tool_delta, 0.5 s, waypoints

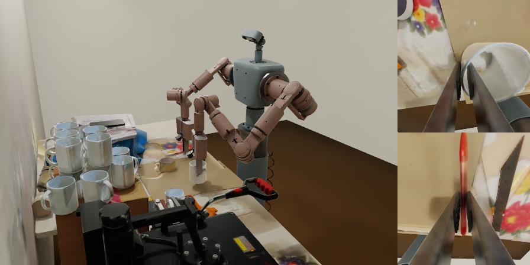R -75 801 1895, 1 100 1, -50 0 86, 8. L 2 746 1522, 0 100 0, -18 0 98, 9. Camera 858, 0 34 94, 100 0 0

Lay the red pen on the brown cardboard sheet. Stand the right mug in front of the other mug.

R505416514501501466492 L508357511500500504491
